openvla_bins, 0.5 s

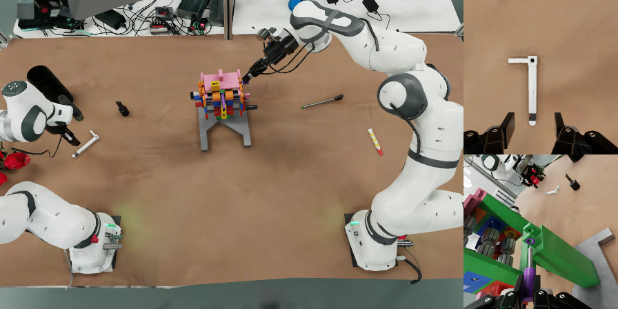R 55 -290 1130, -75 63 19, -8 -36 93, 15. L -638 -62 1186, 3 38 92, 73 63 -28, 47. Camera 1172, 0 -39 -92

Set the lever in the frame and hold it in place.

128 128 128 128 128 128 0 127 132 139 130 130 128 142
